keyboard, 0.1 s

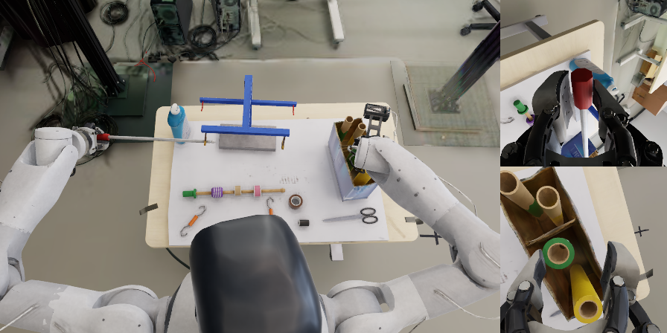R 386 965 500, 27 77 58, 95 -12 -27, 61. L -453 944 504, 3 81 58, 4 -58 81, 21. Camera 1213, 1 92 40, 100 -1 0

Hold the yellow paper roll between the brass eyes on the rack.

R> a3 s8 i2 e1 L> x6
